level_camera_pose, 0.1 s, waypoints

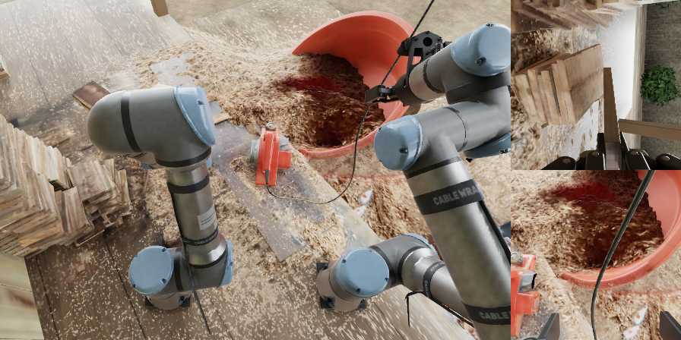R 346 509 522, 0 86 52, 100 0 -1, 88. L -325 749 771, -53 35 77, -22 -94 28, 14. Camera 926, 1 85 52, 100 -1 0
R586627380500586552600500499088 L419687443447535577478406528014

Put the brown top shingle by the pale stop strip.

L427687439450537578477407529000
